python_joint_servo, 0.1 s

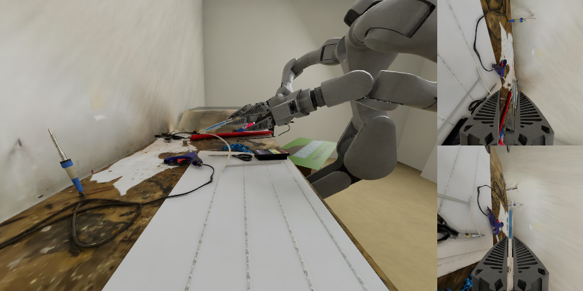R joints 24 -58 -141 -139 8 -30 -35, 500 37 188, 69 67 -28, 40 -2 92, 12. L joints 133 -8 -35 -159 -129 32 35, 349 241 225, 90 -25 -37, 38 0 93, 46. Camera 176 886 327, 39 -88 -28, -91 -41 -1
right.servo_j([0.422, -1.008, -2.459, -2.425, 0.147, -0.522, -0.610])
right.gripper.move(0.012)
left.servo_j([2.328, -0.147, -0.617, -2.781, -2.260, 0.551, 0.605])
left.gripper.move(0.046)

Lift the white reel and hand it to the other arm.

right.servo_j([0.324, -0.879, -2.382, -2.448, 0.174, -0.625, -0.657])
right.gripper.move(0.000)
left.gripper.move(0.045)
